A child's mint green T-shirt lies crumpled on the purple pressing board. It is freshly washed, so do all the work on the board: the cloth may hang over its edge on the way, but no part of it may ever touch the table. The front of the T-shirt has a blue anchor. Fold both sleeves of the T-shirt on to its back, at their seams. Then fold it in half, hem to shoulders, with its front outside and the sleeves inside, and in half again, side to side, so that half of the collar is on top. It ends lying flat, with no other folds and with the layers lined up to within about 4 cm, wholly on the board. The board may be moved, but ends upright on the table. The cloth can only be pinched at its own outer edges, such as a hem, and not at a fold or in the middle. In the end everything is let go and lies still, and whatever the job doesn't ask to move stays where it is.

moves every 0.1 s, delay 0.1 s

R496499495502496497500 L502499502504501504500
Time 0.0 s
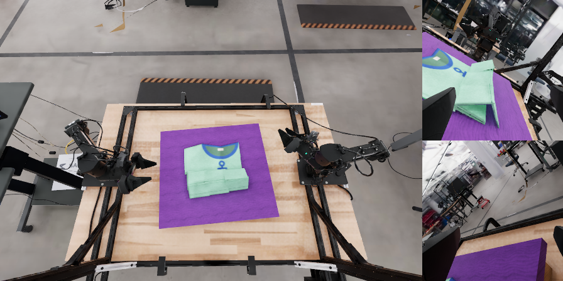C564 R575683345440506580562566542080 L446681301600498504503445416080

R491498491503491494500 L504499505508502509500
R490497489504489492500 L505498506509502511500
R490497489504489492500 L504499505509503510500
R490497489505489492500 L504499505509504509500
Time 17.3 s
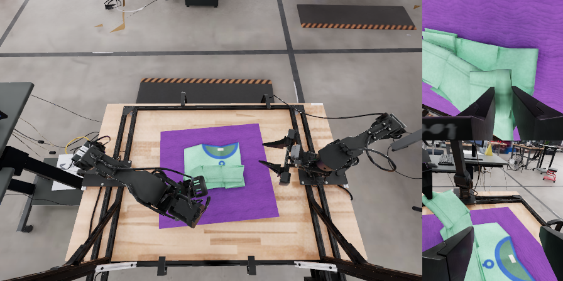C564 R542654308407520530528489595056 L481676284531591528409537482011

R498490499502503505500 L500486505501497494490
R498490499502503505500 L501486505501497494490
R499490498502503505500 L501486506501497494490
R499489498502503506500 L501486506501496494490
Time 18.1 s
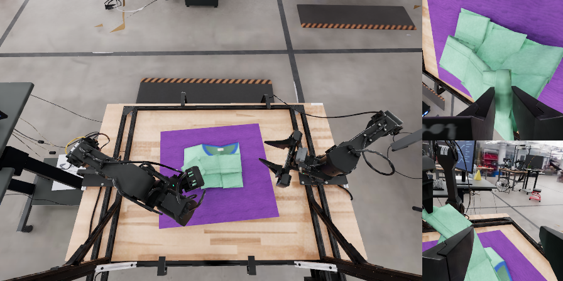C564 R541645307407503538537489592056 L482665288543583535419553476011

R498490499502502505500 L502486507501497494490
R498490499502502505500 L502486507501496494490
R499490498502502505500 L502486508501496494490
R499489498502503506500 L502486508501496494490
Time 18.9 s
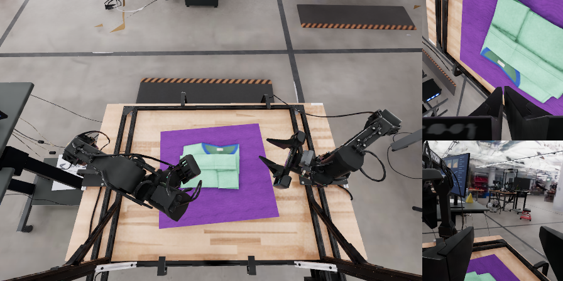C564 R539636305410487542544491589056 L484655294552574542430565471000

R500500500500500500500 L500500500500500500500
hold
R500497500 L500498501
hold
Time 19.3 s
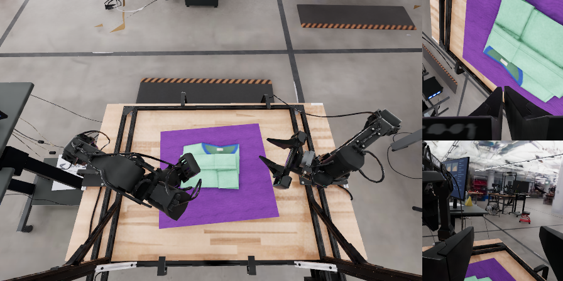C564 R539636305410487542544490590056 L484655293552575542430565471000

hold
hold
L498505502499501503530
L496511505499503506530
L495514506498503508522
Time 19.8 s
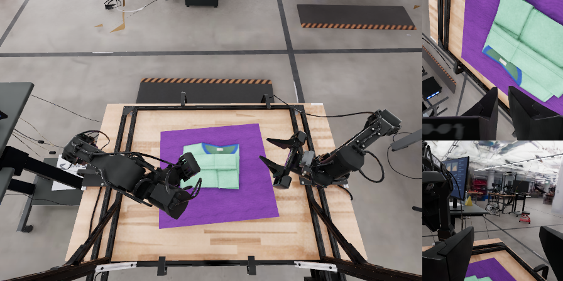C564 R539636305410487542544490590056 L483657294550577540427562471025

L495513506498504508500
L497509504499503506500
L496509504499503505500
L496511504498503506500
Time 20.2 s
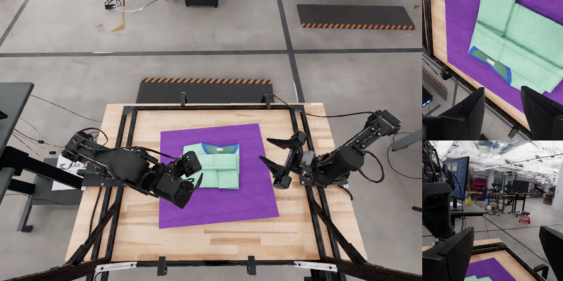C564 R539636305410487542544490589056 L481661297543583536420554473029

L495514506498503508500
L495513506498503508500
L496510504499503506500
L496510505498503505500
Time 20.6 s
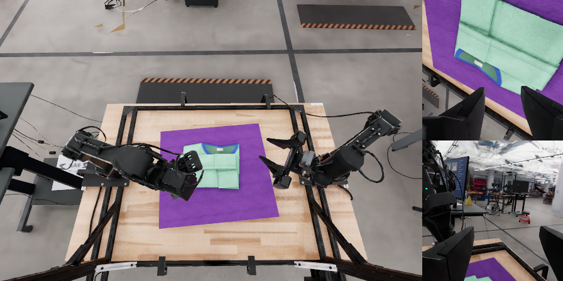C564 R539636305410487542544490589056 L479666299537587533415546474029

L495511505498503506500
L494513507498503507500
L494513505498504508500
L496511504498503506500
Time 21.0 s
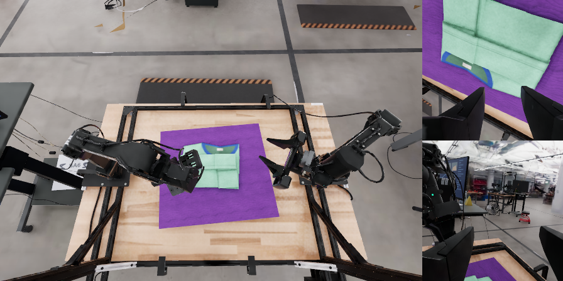C564 R539636305410487542544490589056 L477671301529591528410536477029

L497510504498503505500
L495512505498503506500
L495513506497504507500
L495513506497504507500
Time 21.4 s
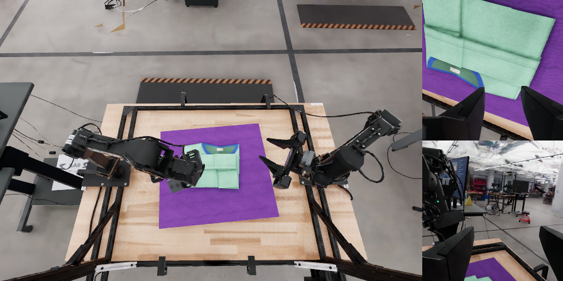C564 R539636305410487542544490589056 L475675303524594524407529479029

L496510504498503506500
L495510504498503506500
L495512505497503506500
L495513506497504507500
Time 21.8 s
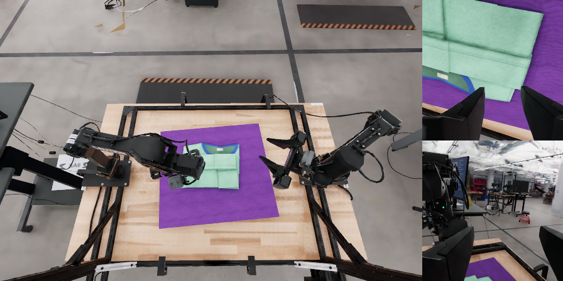C564 R539636305410487542544490589056 L473679306515597519403519483029

L495513505497504507500
L496511505497503506500
L496511505497503505500
L496511504497503505500
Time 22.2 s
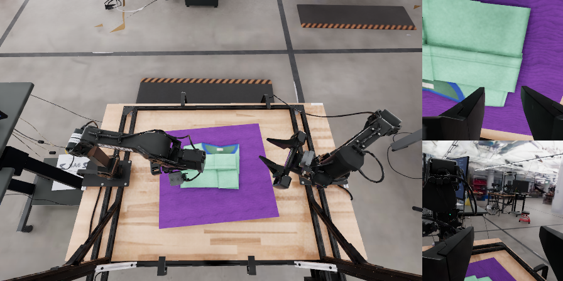C564 R539636305410487542544490589056 L472683308509598515402512486029

L495511505498503506500
L496510504498503505500
L496510504498502504500
L497508503498502504500
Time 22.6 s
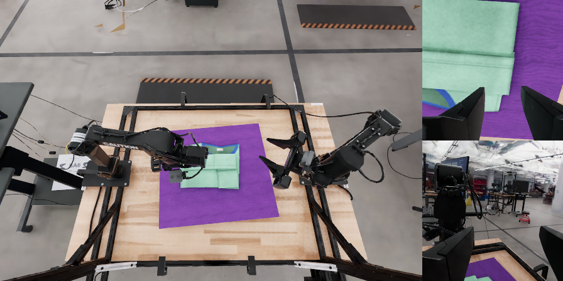C564 R539636305410487542544490589056 L470687310503599511401504489029

L498506502498502503500
L498505503498502503500
L498506502498502503500
L498506502499501503500
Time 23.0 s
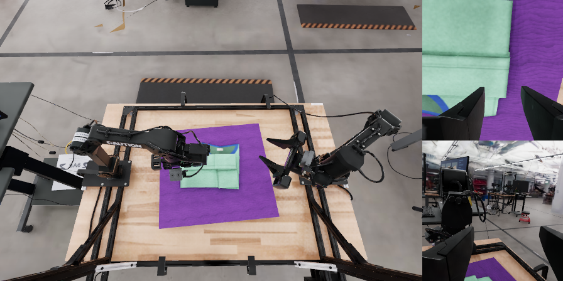C564 R539636305410487542544490589056 L469689311499600509400500492029

L498505502499501502500
L498505502499501502500
L498505501499502502500
L499503502
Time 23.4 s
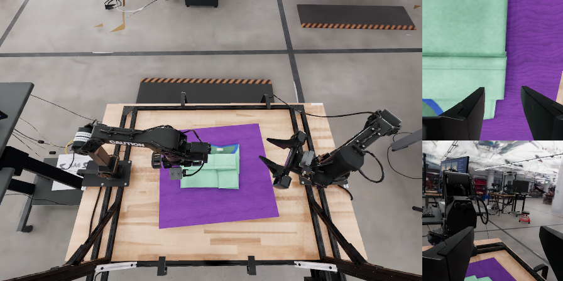C564 R539636305410487542544490589056 L468691312497600507400497493029

L499503501499501502500
L499503501
L499503502499501502500
L499504501
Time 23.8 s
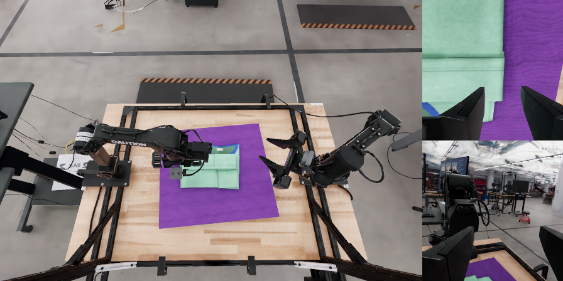C564 R539636305410487542544490589056 L468692312495600506400495494029

L499503501499501501500
L498503501499501502500
L499503501
L499503502499501501500
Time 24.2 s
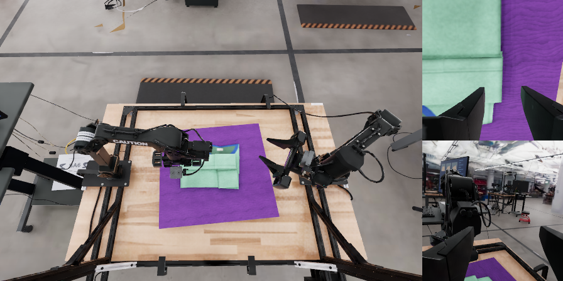C564 R539636305410487542544490589056 L467693313493600505400493496029

L499503501499501502500
L499503501
hold
hold
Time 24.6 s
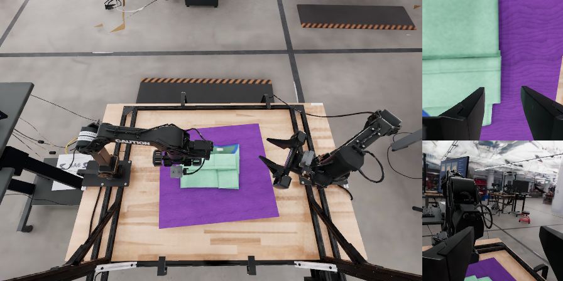C564 R539636305410487542544490589056 L467694313491600504400491496029

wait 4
L500506501
L501510502500500501500
L500512501
L501510502
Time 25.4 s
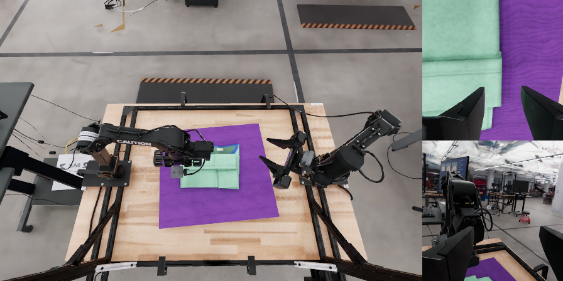C564 R539636305410487542544490589056 L467697313490599504401491496029

L501510502500500501500
L501509501
L500508501501500502500
L500507501
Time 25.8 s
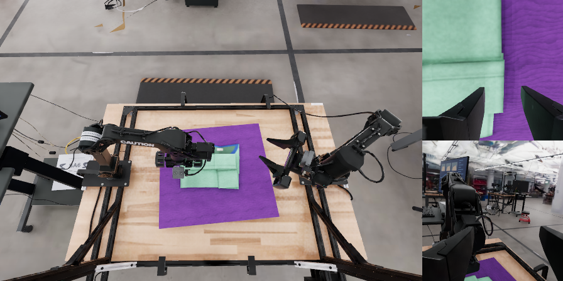C564 R539636305410487542544490589056 L468701314489599504401489496029

L500507502
L500506501
L500504501
L500504501
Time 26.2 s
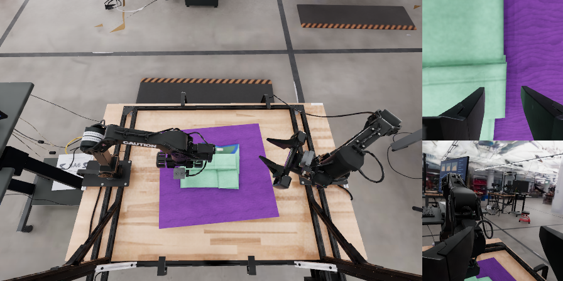C564 R539636305410487542544490589056 L468703314489599504401489496029

L499505500
L499505500
L499504500
L500503500
